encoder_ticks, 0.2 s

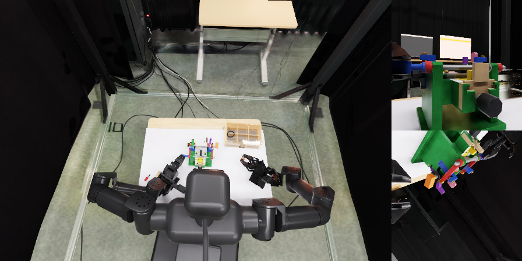R joints -27 -75 77 -87 10 -54 -33, 363 -239 131, 56 83 4, 50 -38 78, 24. L joints -54 64 -124 -136 -25 52 45, 363 122 116, 85 -52 0, 0 0 -100, 18. Camera -88 36 1337, 46 1 -89, 3 -100 1
1739,1195,2919,1053,2165,1432,1675,24,1431,2779,642,504,1768,2639,2560,18

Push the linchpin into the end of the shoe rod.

1774,1178,2950,1040,2072,1447,1684,25,1431,2779,642,504,1768,2639,2560,0
